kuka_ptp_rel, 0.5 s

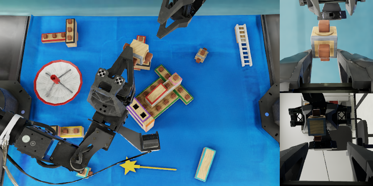R joints -43 12 2 87 94 -14, 114 -39 346, -78 62 -5, 3 -4 -100, 50. L joints -24 8 9 92 90 -16, 31 25 361, 91 -41 3, 4 1 -100, 30. Camera -174 -5 791, 30 2 -95, 2 -100 -2

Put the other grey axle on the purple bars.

R: PTP_REL {A1 1.76, A2 0.07, A3 0.00, A4 0.34, A5 -1.65, A6 0.02}
R: GRIP(50.5)
L: GRIP(0.0)
